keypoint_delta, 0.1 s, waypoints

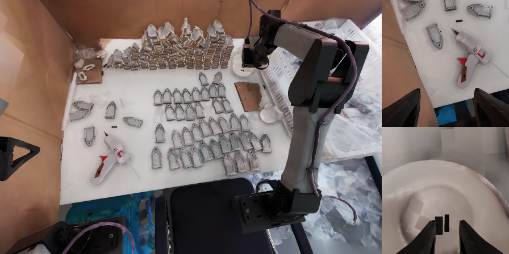R 290 507 551, -2 92 40, 100 0 7, 21. L -316 305 80, 4 91 41, 99 0 -10, 50. Camera 548, 6 91 41, 100 -6 0

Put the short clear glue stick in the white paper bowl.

R499491500496498503505498504 L500500500505500500496500501
